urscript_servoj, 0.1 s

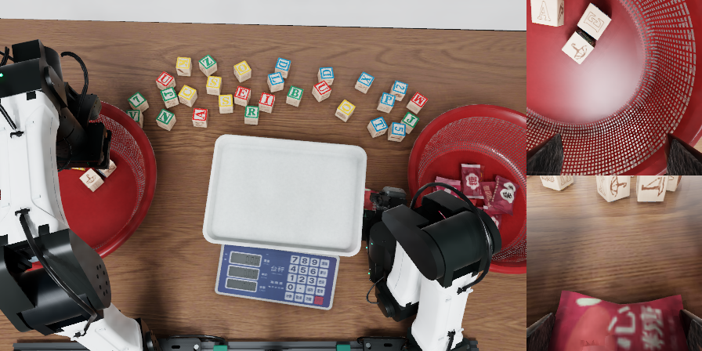R joints 22 121 5 87 24 13, 310 -205 12, 90 -10 -42, -11 -99 0, 73. L joints 16 104 98 -85 0 16, 320 343 185, -1 0 -100, 0 -100 0, 62. Camera 27 70 913, 35 -4 -94, -1 -100 4
servoj([0.3872, 2.1071, 0.0949, 1.5266, 0.4243, 0.2284]) # right
rq_move(70) # right
servoj([0.2711, 1.8218, 1.7187, -1.4757, 0.0027, 0.2816]) # left
rq_move(98) # left

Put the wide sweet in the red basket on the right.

servoj([0.3856, 2.1251, 0.1103, 1.5189, 0.4425, 0.2256]) # right
rq_move(103) # right
rq_move(97) # left
